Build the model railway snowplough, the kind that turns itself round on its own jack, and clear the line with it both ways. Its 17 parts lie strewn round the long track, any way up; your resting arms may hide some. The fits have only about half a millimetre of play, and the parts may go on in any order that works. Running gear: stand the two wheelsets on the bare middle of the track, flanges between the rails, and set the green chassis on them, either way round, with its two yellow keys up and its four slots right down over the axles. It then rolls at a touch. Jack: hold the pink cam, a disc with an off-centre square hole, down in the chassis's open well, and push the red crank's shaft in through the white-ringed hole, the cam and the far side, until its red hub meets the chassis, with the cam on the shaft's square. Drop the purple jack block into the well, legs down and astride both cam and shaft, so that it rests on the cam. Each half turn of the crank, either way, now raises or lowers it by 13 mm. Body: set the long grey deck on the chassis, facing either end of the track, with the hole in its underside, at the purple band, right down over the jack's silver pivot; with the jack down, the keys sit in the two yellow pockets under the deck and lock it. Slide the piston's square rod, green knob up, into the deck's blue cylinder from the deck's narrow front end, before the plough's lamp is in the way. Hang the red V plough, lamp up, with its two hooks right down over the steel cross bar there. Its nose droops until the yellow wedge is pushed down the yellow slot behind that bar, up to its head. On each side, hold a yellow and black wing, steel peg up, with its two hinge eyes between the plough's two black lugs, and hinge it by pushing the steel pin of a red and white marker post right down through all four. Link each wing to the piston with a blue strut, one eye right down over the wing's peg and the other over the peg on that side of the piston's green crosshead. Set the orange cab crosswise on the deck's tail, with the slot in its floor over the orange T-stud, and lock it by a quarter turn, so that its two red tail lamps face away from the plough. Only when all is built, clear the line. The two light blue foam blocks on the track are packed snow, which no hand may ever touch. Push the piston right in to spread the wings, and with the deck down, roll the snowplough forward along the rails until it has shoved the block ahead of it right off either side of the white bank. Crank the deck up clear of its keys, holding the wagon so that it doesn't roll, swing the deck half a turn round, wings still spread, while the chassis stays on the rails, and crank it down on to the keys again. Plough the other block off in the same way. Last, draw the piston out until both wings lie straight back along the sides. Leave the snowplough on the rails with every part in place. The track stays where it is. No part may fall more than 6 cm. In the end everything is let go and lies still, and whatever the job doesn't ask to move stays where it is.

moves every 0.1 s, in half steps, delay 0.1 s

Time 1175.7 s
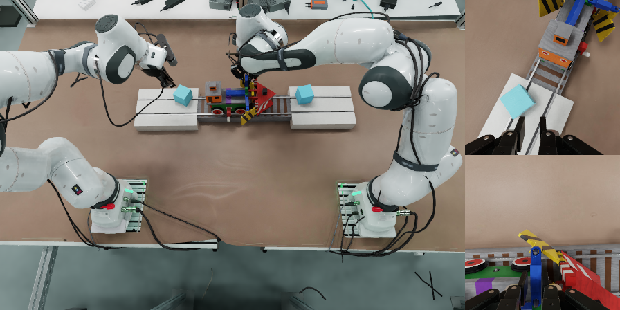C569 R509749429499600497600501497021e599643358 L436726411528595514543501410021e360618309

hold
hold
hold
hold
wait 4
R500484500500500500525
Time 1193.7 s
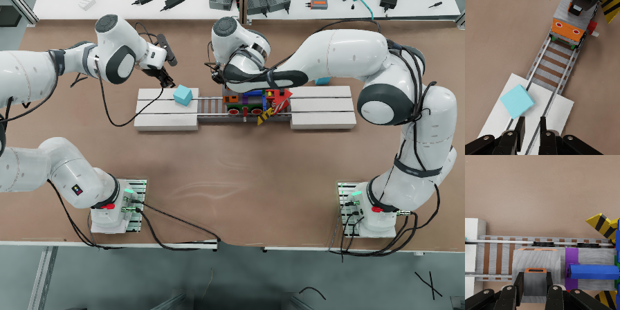C569 R492737416500599514600499504029e592640347 L436726411528595514543500410021e360618309

hold
L522512490504490500515
L542524482510478502515
L570540473518464500514
L588554467524456502500
L592562467524454500500
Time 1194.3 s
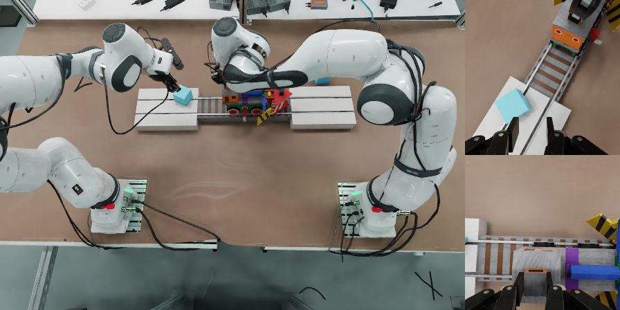C569 R492737416500599514600500504029e592640347 L442728408526594521552504415036e363617307

L592564471524454498500
L584560479522458496500
L580556483520462494500
L578550485518466492500
L578544487518468488500
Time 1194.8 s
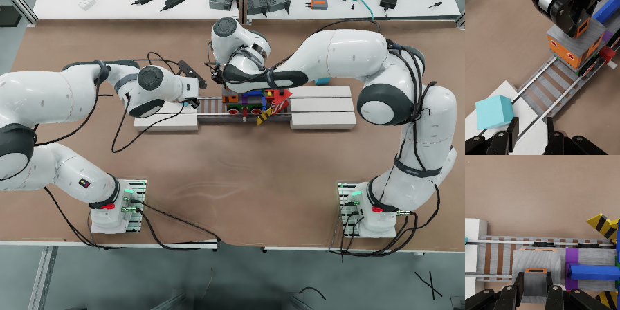C569 R492737416500599514600500504029e592640347 L457738400517589542573518433036e377617307

L584538487516470486500
L588534487516472484500
R504500498 L596538483516472482500
R504500498 L600540481518470482500
R504498498 L612544475520468478500
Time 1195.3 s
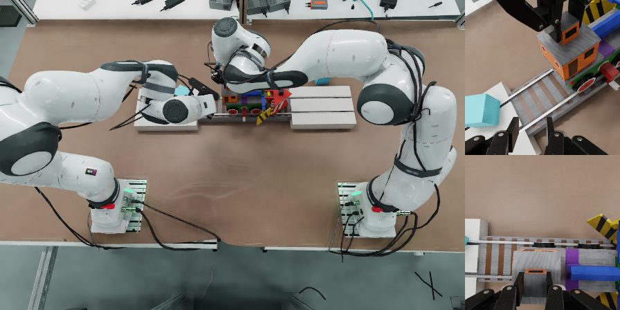C569 R492737416499599514600500504029e592640347 L467745396510581557585523452036e388618313

R504498498 L622552469520466474500
R504498498 L632560461522466472500
R504498498 L638570455522466470500
R504498498 L640578451522466468500
R504498498 L638586451522468466500
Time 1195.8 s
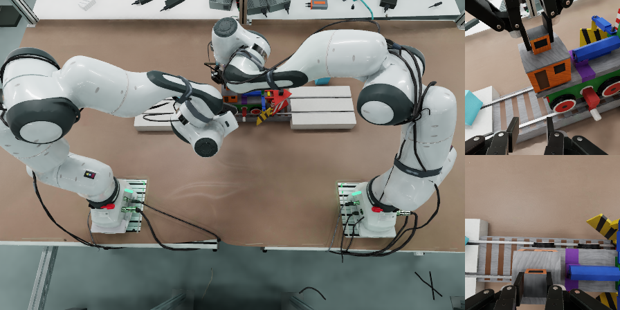C569 R492737416499599514600500504029e592640347 L483750391504566575595520477036e397623331

R504498498 L630588461522470468500
R504498498 L620590469522472470500
R504498498 L604586491520478474500
L590582509516482478500
L564572527510490484500
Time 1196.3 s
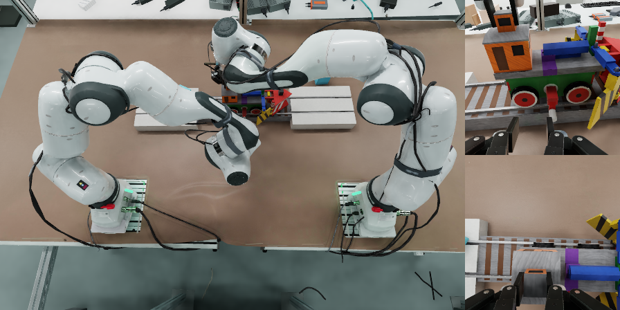C569 R492737416499599514600500504029e592640347 L502761385500553585600506497036e418640347

L544560540506494488500
L530540532504498490500
L522524516502500492500
L522516500502502492500
L524514490502504492500
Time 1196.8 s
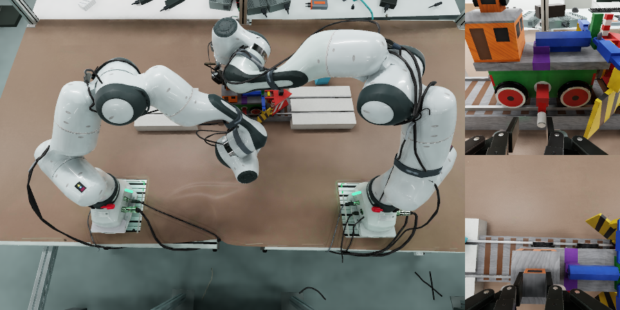C569 R492737416500599514600500504029e592640347 L505768391496551586600503502036e425649351

L522514488502504492500
L522514488502504492500
L518516488502504494500
L514516494
L508512498
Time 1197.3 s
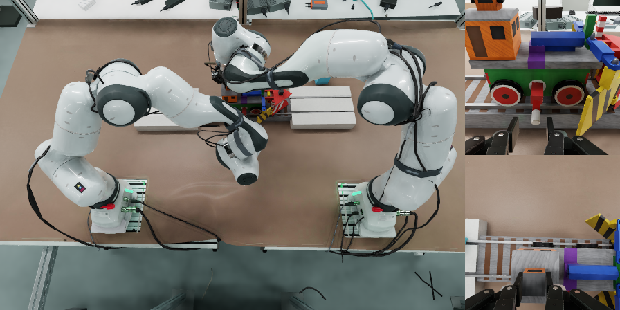C569 R492737416500599514600500504029e592639347 L507769390499550587600500501036e426649351

L504506502
L502500504
L500498504
hold
hold
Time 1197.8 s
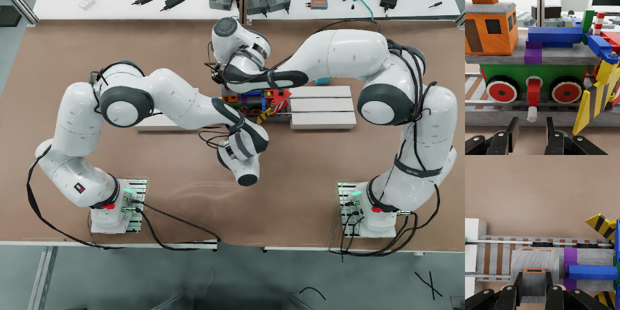C569 R492737416500599514600500504029e592639347 L508770390499549587600500501036e427651350

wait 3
L496498500
L496498500
L496498500
L496498500
L496498500
L496498500
L496498500
L496498500
L498496500
L498496502
L500496500
L500496500
L500496500
L500496500
L500498504
L498502510
L498504512
L498508516
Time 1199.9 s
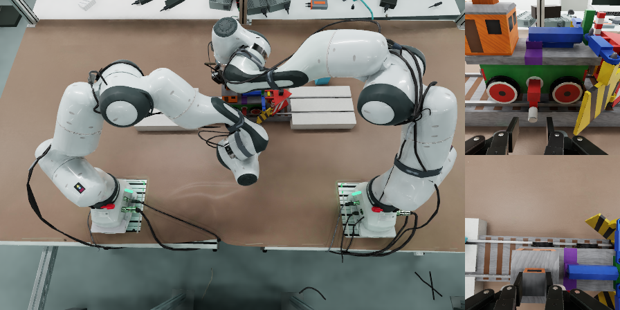C569 R492737416500599514600500504029e592639347 L508770390499550587600500501036e427650351

L500510518
L500510516
L500512516
L502514516
L502514514
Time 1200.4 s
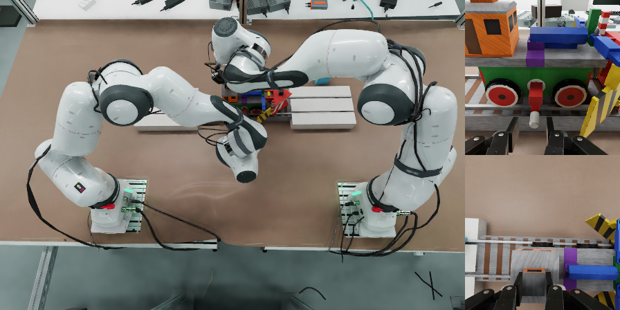C569 R492737416500599514600500504029e592639347 L507771393500550587600500501036e426650351

L502516514
L504518516
L504518514
L504520516
L506520518
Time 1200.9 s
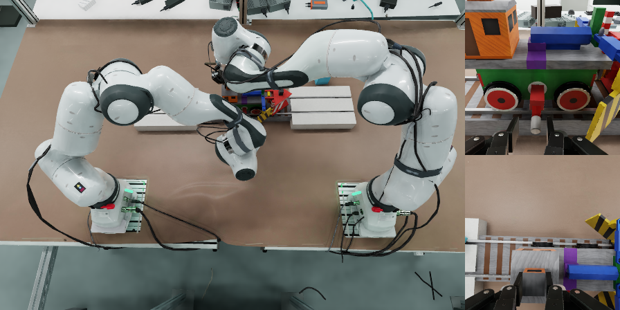C569 R492737416500599514600500504029e592639347 L507772396500549587600500500036e426651352

L506520516
L506520512
L508518506
L510518504
L510518502
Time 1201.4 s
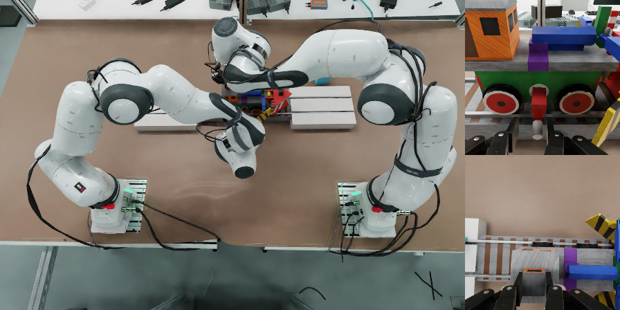C569 R492737416500599514600500504029e592639347 L506772397500549587600500500036e426651353

L510516502
L510516502
L508516502
L508512502
L504506502
hold
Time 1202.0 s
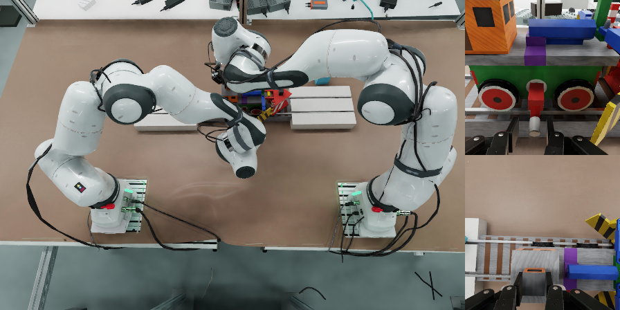C569 R492737416500599514600500504029e592639347 L507775398500550586600500500036e426653353

L502494498
L500492498
L500492498
L498492498
L496494500
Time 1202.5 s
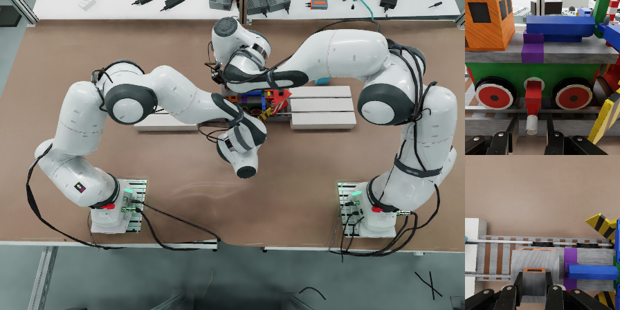C569 R492737416500599514600500504029e592639347 L508775398500550586600500501036e427653354

L496494502
L496494502
L496494500
L498494500
L498496500
L498496500
L498496500
L498496500
L498496498
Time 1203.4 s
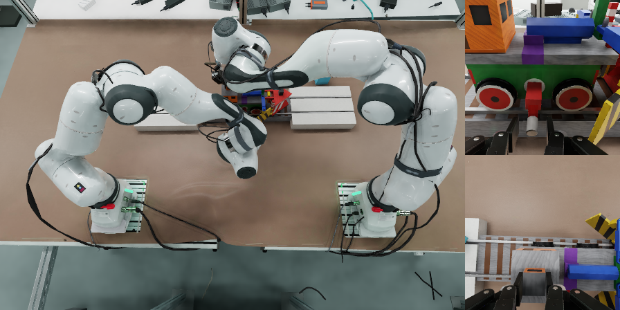C569 R492737416500599514600500504029e592639347 L508775398500550587600500501036e427653353

hold
L496500498
L496502498498500500464
L494502498498498500464
L496502498498498500465
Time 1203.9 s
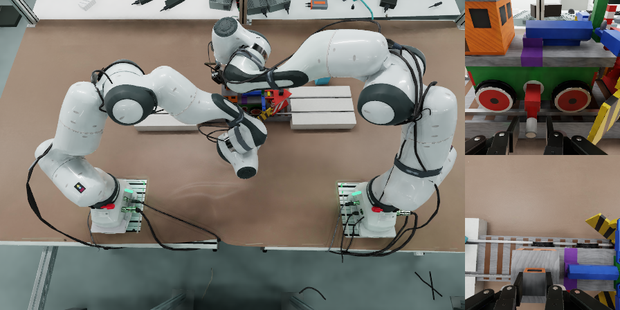C569 R492737416500599514600500504029e592639347 L508774398500549587600500500027e427653353

L496502498498498500481
L496502498498498500487
L496502498498498500487
L496502498498500500487
hold
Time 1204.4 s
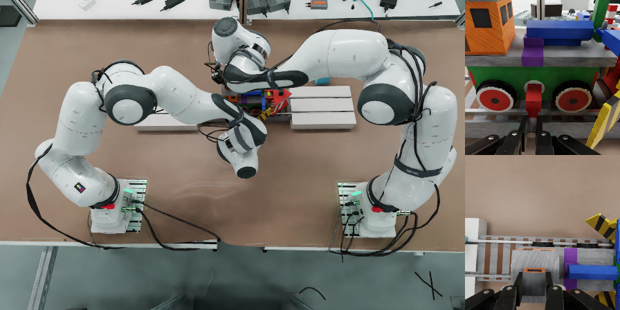C569 R492737416500599514600500504029e592639347 L508774398499549587600500501013e427653353

hold
hold
hold
hold
hold
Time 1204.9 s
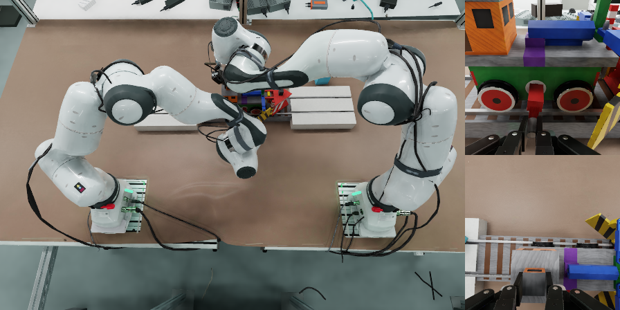C569 R492737416500599514600500504029e592639347 L507774398499550587600500501013e427652353

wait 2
R500498500 L494500500502500500490
R500496500 L488500500506500500490
L484496500508500500490
L480494500512500500490
L478490500514498498490
L476486500516498498490
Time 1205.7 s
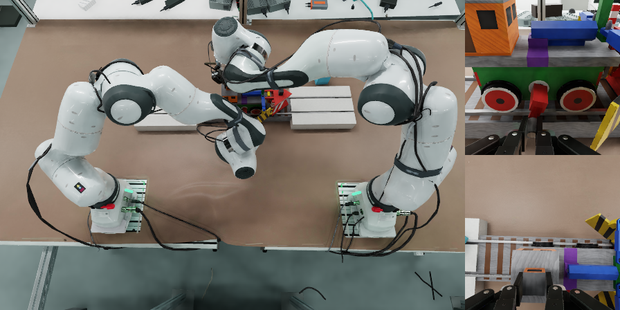C569 R492737416500599514600500504029e592639347 L506774398499549587600501500013e426652353

L478484500516500498490
L480480500514500498490
L484484500512500496490
L490486500512500496490
L494486502510500496490
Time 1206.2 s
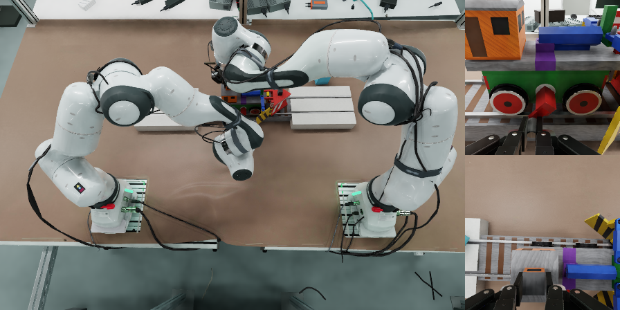C569 R492736416499599514600500504029e592639347 L503772398498546589600501501013e426650351

L496488502510500496490
L496488502510500496490
L496488502510500496490
L498488502510500498490
L498490500508500498490
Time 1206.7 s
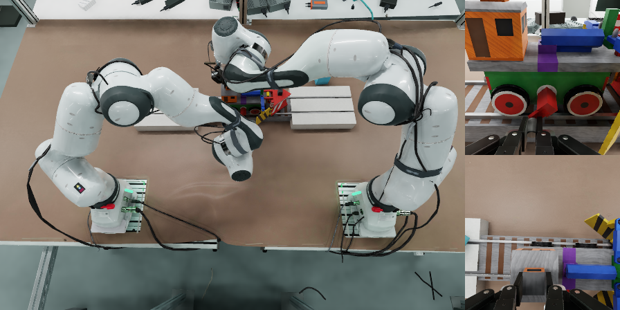C569 R492736416499599514600500504029e592639347 L502772398499545589600500501013e426650351

L500490500
L500492500
L502492500
L502492500
L502492500
L502492500
L502492500
L502492500
L502492500
L502492500
L502492500
L502492500
L502492500
L502492500
R502500500 L496490502
R502498500 L492488504
R502496502 L490482502
R502496502 L488478502
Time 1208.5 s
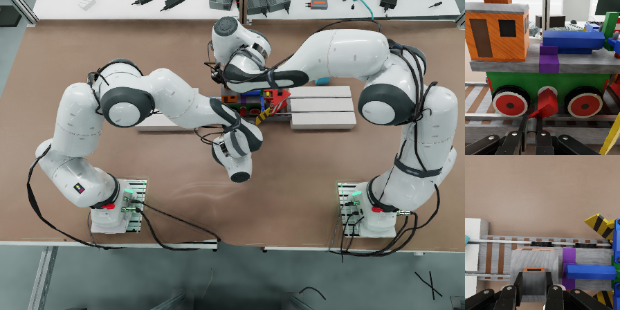C569 R492736416499599514600500504029e593639347 L502772398499543590600499501013e426650351

R502496502 L488474504
L490470502
L492468502
L494466502
L494466502
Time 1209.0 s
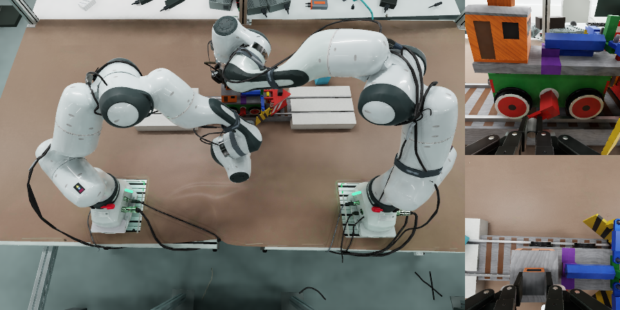C569 R492736416500599514600500504029e592639347 L501771398499543590600499501013e426649350

L494466502
L494468502
L494468502
L494468502
L494468502
L494468502
L494468502
R498502500 L494476502
L492482502
L492480502
L492478502
L492476502
L492474502
L494474502
L494472502
L494472502
L494472502
L494472502
L494472502
L494472502
L494472502
L494472502
L494472502
L492472502
L490472502
L490470502
L490468502
L490468502
L492466502
L492464502
L492462502
L492462502
L492462502
L492464502
L492464502
L492464502
L492464502
L492464502
L492464502
L490462502
L488462502
L488462502
L488460502
L490458502
L490456502
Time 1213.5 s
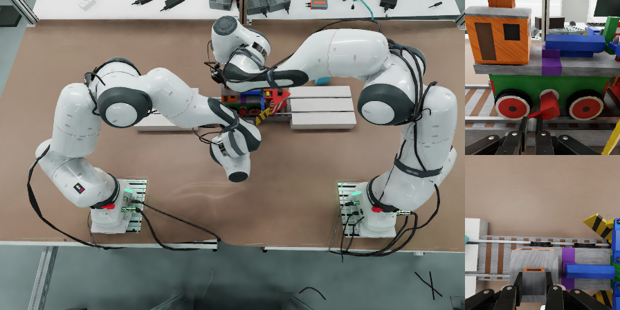C569 R492736416500599514600500504029e592639347 L501770398500543590600499500013e425648350

L492456502
L492454502
L492456502
L494456502
L494458502
L494458502
L494458502
L494458502
L494458502
L494458502
L496466502
R500496500 L498474502
R500496500 L500482502
R500492500 L500476502
R500490500 L502470502
R500490500 L504466502
R500490500 L506462502
R500490500 L510456502
R500490500 L514452502
R500490500 L512452502
R500490498 L512454502
